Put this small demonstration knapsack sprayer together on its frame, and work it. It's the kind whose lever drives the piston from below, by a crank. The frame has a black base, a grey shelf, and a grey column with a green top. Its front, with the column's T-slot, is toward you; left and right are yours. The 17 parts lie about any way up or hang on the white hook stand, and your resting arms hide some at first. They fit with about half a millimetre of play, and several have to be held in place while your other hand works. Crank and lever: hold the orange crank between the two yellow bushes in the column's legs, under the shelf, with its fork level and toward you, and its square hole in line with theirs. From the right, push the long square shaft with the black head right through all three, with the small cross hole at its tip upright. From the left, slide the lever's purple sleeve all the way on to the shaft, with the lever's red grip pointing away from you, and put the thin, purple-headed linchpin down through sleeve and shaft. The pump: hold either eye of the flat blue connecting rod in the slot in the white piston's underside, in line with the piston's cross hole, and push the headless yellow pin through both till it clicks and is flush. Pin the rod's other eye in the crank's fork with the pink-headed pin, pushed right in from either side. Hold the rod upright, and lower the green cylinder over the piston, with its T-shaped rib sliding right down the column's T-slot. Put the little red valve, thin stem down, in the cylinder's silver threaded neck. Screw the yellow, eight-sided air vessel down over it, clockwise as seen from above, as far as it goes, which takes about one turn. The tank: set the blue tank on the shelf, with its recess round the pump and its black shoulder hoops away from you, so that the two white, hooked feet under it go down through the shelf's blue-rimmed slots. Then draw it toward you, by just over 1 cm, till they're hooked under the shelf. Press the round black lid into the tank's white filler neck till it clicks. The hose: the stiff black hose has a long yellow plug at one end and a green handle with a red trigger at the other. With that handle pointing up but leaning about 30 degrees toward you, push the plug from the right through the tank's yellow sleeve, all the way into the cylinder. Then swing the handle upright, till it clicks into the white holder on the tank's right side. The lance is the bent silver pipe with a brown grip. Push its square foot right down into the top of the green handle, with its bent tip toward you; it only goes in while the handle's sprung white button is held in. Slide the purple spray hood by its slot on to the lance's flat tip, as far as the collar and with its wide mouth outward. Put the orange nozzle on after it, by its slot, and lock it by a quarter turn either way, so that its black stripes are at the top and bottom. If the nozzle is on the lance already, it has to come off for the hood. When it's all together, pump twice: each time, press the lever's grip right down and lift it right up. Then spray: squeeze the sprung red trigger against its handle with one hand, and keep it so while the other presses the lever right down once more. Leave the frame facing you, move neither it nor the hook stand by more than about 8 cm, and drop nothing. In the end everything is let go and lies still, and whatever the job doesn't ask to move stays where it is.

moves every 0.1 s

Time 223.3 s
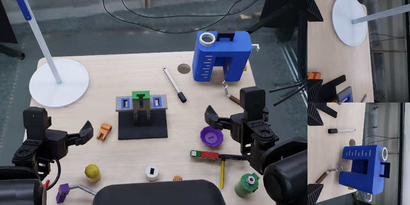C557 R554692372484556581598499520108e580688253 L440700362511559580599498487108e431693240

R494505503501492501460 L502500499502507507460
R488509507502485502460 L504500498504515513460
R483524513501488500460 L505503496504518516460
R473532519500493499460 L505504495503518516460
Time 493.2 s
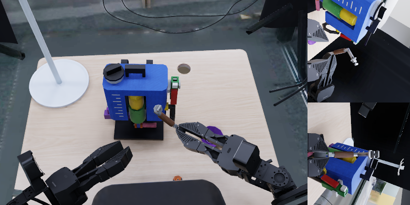C557 R515675339422525557551472582010e599674222 L484665324576510565558444441037e414676203

R451506460510494510490
R451506460510494510490 Le493496500
R471505476505496506490e486500486 Le493496500
R490505490e492501493
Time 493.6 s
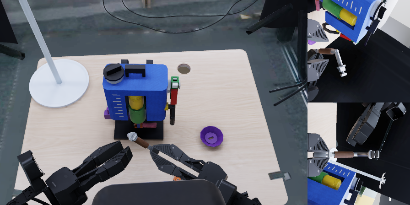C557 R501676327416510554549468581010e594672214 L484665324576510565558444441037e412675204

hold
hold
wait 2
L507500505
L513501509
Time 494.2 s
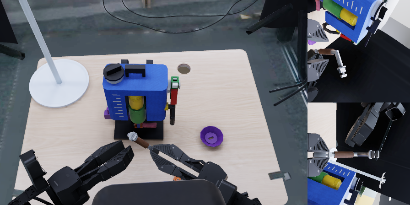C557 R501676327416510554549468581010e594673213 L486666325575510565558444441037e413676205

L513499508
L511499508
L509500508
L508500507
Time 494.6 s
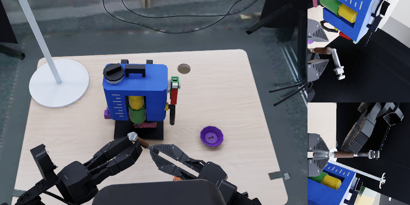C557 R501676327416510554549468581010e594673213 L490666328576510565558444441037e414680210

L505500504
L504499504
L505500505
L506500506e498502508
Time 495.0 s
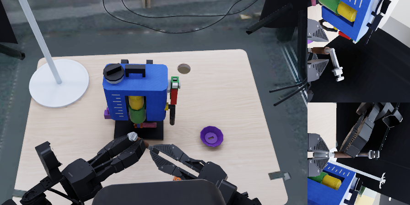C557 R501676327416510554549468581010e594673213 L492667330576510565558444441037e415682212

L506500506e497502508
L504499503
L501498501501499500463
L500499501501499500463
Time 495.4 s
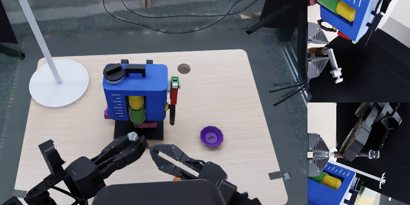C557 R501676327416510554549468581010e594673213 L493667331575510565558444441021e414682214

L501499500500500500472
L500499500500500500486
L500499500500500500486
L500499500500500500486
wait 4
R499500500500500500514
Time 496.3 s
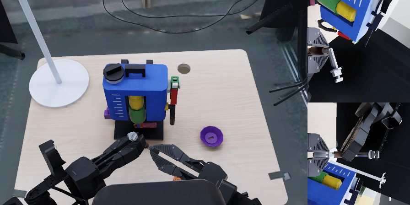C557 R501676327416510554549468581010e594673213 L493667331575510565559444442015e414682214

R499500500500500500514
R500500500500500500512
R500500501500501500506
hold
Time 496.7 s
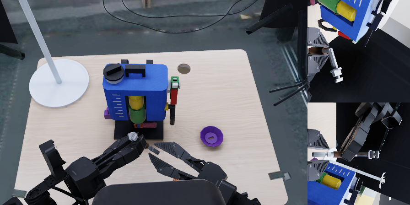C557 R501676327417510554549468581022e594672213 L493667331575510565558444442015e414682214

hold
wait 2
R511500493
R522498485
R529495491499498499525
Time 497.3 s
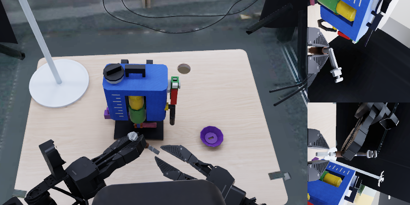C557 R506675324416510554549469582026e596669211 L493667331575510565558444441015e414682216

R531493500497496499525
R530485521497494499519 L507485512504507505490
R526481536495492499507 L513469523507514510490
R525476546496491498500 L513459532511516512490
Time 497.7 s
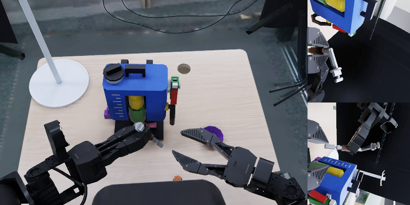C557 R516670332411513544540477589046e604669221 L497659336582513555554451431015e409684234

R524475548497491498500 L513459534511516512490
R520479551496490499500e516508575 L515462533509516512490
R515483553494488499500e511502582 L514462533509516512490
R507489555492485499500 L515470531509517512490
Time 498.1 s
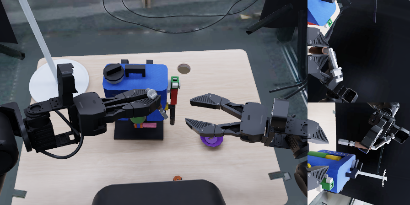C557 R522665348406517529526484595047e610672246 L502646346590520539544467416015e404677269

R501493556491484499500 L515477531509517512490
R496497557490484500500 L516487530508516512490
R493498556490483500500 L516492530508516512490
R495496536495490500500 L516497530507516513490
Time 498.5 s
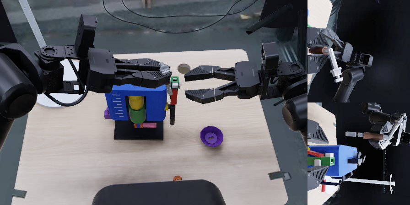C557 R522666368402520502502500600047e604667282 L509639359593531520526484405015e404658293

R497493516 L516500531507516513490
R500497502 L516502530508516512490
L515504530508516512490
L510514522504510509490
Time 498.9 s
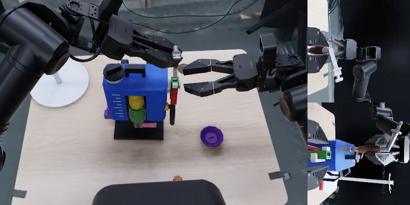C557 R521664372402520500500500600047e602665286 L515638370589545502503499400015e413640308

L505522514502505505490
L500519506
L500508501
L500503500
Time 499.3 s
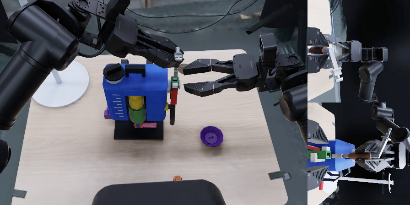C557 R521664372402520500500500600047e602665286 L517643374587549499498501400015e416638310

L500503500
L500503500
L499503500
L499503500
L499502500
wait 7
R496501500 L500501499
R491503499500501500500 L500502498
R488503499
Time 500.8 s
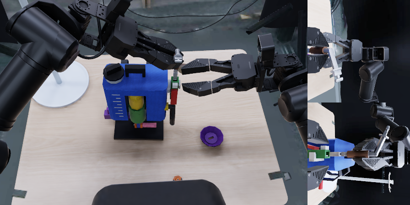C557 R519664372402520501501500600047e602665286 L517644373587549499498500400015e416638309

R489504498
R492503499
R492503499
R491502499
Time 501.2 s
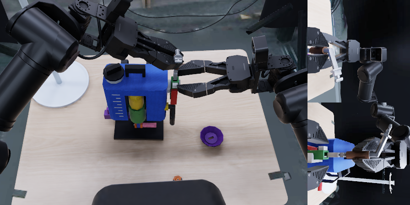C557 R517665372402520501501500600047e601666286 L517644373587549499498500400015e415638309

R491502498500501500500
R494501499
R497502499499500500460
R499501500499500500460
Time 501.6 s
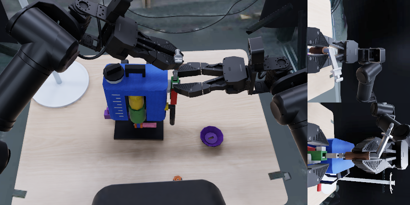C557 R514665372402520501501500600031e600667286 L517644373587549499498500400015e415638309

R499501500500500500462
R499501500500500500476
R499501500500500500476
R499501500500500500476
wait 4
L500502500
L500504500
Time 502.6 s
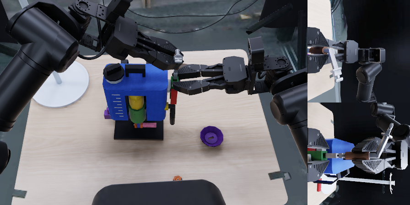C557 R514665372402520501501500600024e600667286 L517645373587549499498500400015e415639309

L500505500
L500506500
L499507500
L499508500
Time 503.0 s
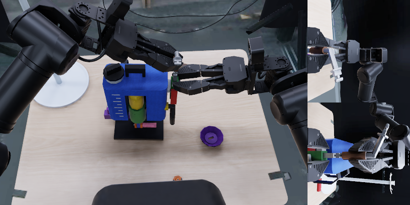C557 R514665372402520501501500600024e600667286 L516646373587549499498500400015e415640309

L500509500
L500510500
L500508500
L500508500
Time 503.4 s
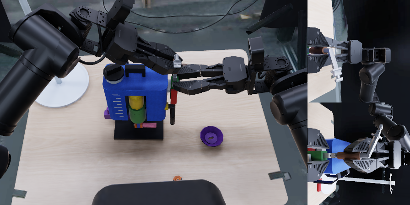C557 R514665372402520501501500600024e600667286 L516649373587549499498500400015e415641308

L500509500
L500508500
L500508500
L500508500
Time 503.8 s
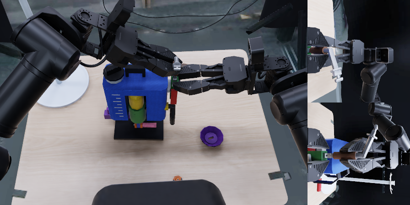C557 R514665372402520501501500600024e600667286 L516651373587549499498501400015e415642308

L500508500
L500508500
L500509500
L500508500
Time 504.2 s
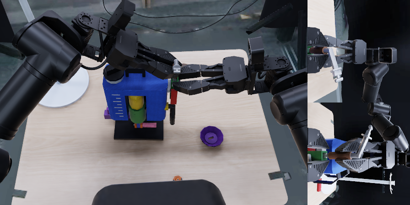C557 R514665372402520501501500600024e600667286 L516653373587549499498501400015e415643307

L500505500
L500504500
L500504500
L500504500
L500503500
L500503500
L500504500
L500504500
R499501499500500500520 L500502500
R499501499500500500520 L500501500
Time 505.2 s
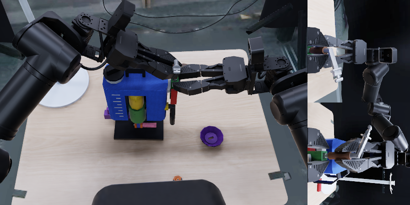C557 R514665372402520501501500600031e600667286 L516654373587549499498501400015e415644307

R499501500500500500518 L500501500500500500516
R500500500500500500508 L500501500500500500516
L500501500500500500514
L500500500500500500506
